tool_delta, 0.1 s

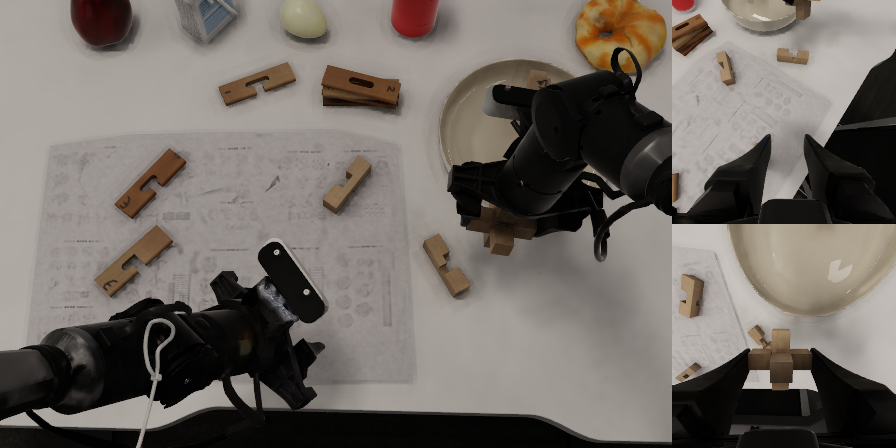R 181 758 308, -9 100 -1, 99 9 -13, 69. L -28 782 193, 45 85 28, 57 -3 -82, 38. Camera 859, 1 93 37, 100 -1 0

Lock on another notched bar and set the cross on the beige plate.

R533519492501507474488 L468478486500474506501
